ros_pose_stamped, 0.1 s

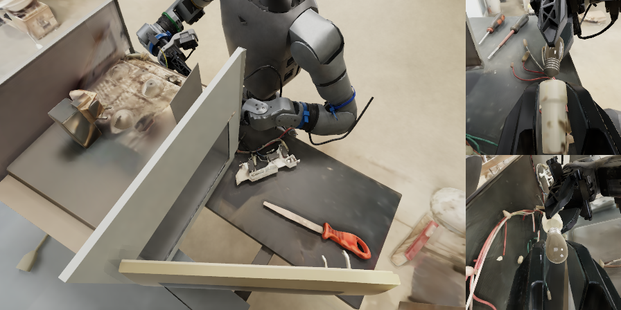R 143 -88 79, -6 97 -23, 38 24 89, 16. L 139 -34 70, 15 -96 -23, -99 -16 1, 20. Camera 392 333 581, -31 -33 -89, -74 68 1
right_pose: {position: {x: 0.1426, y: -0.0880, z: 0.0792}, orientation: {x: -0.134, y: -0.774, z: -0.601, w: 0.146}}
right_gripper: {position: 0.0158}
left_pose: {position: {x: 0.1392, y: -0.0339, z: 0.0705}, orientation: {x: 0.599, y: -0.505, z: 0.470, w: 0.406}}
left_gripper: {position: 0.0201}

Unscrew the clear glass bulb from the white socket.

right_pose: {position: {x: 0.1432, y: -0.0879, z: 0.0798}, orientation: {x: -0.133, y: -0.773, z: -0.603, w: 0.146}}
right_gripper: {position: 0.0004}
left_pose: {position: {x: 0.1426, y: -0.0327, z: 0.0620}, orientation: {x: 0.623, y: -0.502, z: 0.460, w: 0.384}}
left_gripper: {position: 0.0000}
